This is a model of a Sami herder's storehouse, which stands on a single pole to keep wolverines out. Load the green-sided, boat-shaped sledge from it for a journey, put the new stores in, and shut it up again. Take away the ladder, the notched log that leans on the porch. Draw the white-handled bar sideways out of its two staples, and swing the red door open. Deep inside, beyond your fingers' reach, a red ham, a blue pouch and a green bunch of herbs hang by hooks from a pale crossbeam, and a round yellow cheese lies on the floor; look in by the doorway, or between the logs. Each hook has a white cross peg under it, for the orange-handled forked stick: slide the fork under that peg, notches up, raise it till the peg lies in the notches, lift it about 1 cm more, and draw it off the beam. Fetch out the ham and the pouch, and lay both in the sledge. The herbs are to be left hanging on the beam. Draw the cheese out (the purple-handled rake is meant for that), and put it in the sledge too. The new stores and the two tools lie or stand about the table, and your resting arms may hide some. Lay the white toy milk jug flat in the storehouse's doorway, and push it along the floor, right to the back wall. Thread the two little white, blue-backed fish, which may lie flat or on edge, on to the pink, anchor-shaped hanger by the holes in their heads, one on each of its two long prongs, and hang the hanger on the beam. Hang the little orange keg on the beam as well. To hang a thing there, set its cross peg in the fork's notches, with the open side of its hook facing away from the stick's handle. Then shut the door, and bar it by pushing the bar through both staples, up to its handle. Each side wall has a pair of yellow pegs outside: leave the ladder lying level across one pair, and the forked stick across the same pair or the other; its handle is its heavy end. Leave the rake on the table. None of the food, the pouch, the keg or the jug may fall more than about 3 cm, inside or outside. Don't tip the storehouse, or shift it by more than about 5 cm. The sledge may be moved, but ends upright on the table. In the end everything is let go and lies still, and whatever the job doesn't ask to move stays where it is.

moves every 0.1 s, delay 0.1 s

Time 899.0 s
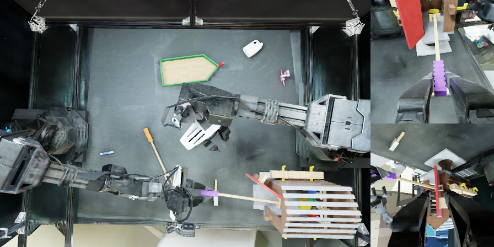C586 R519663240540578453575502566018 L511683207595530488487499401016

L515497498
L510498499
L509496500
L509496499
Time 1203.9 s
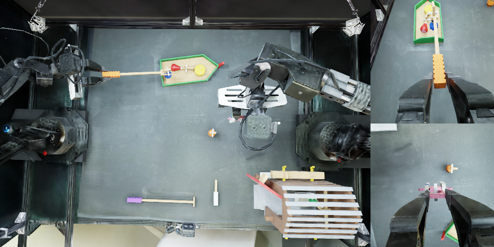C586 R530658262502590457400502500020 L430681298580559512512503401016

L501507500496499499490
L500507500496498500490
L500507500495498500490
L500507501495498500490
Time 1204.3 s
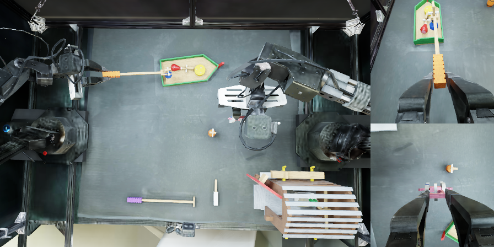C586 R530658262502590457400502500020 L430681298580559512512503401016

L501507501496498500490
L501506501496499499490
L501506501496499499490
L501506501496499499490
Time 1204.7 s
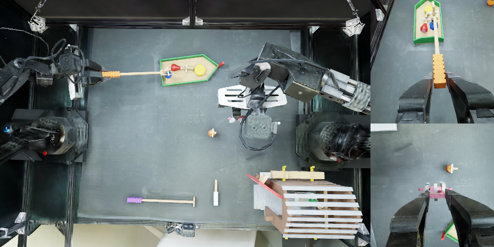C586 R530658262502590457400502500020 L430681298580559512512503401016

L501506501496498499490
L501507502496498499490
L501507501496498500490
L501507501496498500490
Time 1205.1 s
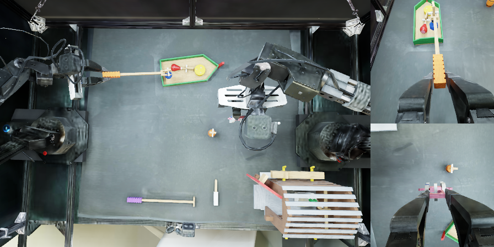C586 R530658262502590457400502500020 L431681298580559512512503401016

L500506502496498500490
L500507500496499499490
L501506500496499499490
L501507501495498499490
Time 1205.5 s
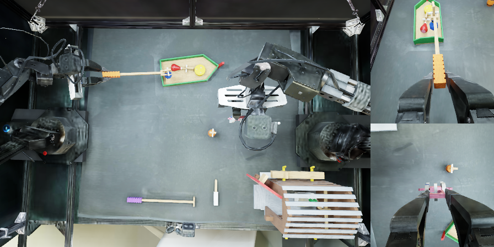C586 R530658262502590457400502500020 L430681298580559512512503401016

L501507501495498499490
L501507501495498499490
L501507501495498500490
L500507501496498500490
L500507502496498500490
L501507501496498499490
